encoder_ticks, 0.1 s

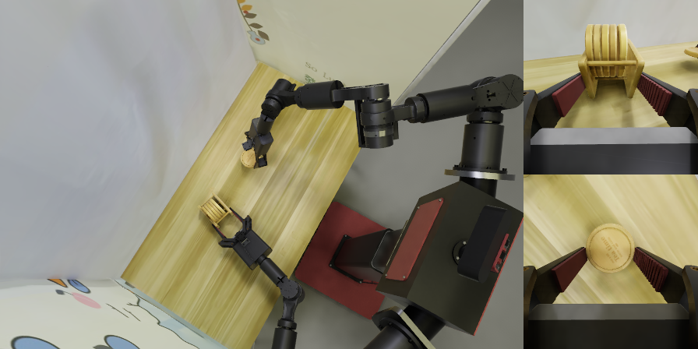R joints 15 106 -101 -52 -125 42 -50, 559 -67 43, 8 21 -97, 77 -63 -8, 75. L joints 77 80 -41 -94 49 54 -87, 541 182 39, 88 -27 -38, -29 -96 0, 75. Camera 340 247 1478, 11 -19 -98, -87 -49 0
2214,3249,898,1451,627,2528,1479,75,2928,2955,1580,975,2607,2660,1055,75

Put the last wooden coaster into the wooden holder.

2250,3265,881,1431,692,2543,1701,69,2928,2955,1580,975,2607,2660,1055,69
